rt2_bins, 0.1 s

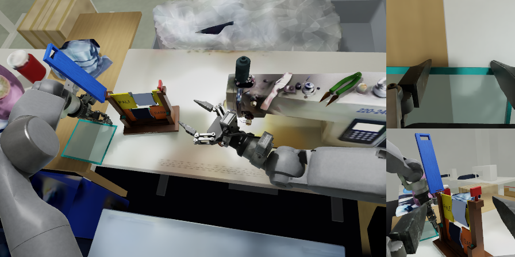R 512 144 248, 49 87 11, 87 -49 -1, 78. L 608 548 10, 21 -5 -98, -18 -98 1, 68. Camera 154 -2 870, 44 18 -88, 8 -98 -16

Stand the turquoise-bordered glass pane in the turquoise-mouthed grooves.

0 128 128 128 128 128 128 29 122 127 128 129 130 121 56
